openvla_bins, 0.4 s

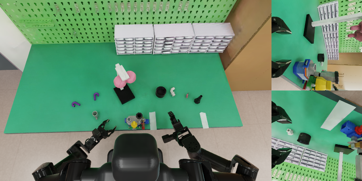R 251 179 1185, -27 -58 77, -34 -69 -64, 64. L -173 244 1221, 64 -57 51, 75 61 -26, 65. Camera 1248, 0 -45 -89

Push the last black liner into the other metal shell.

153 125 138 116 97 176 155 116 130 127 128 118 100 154
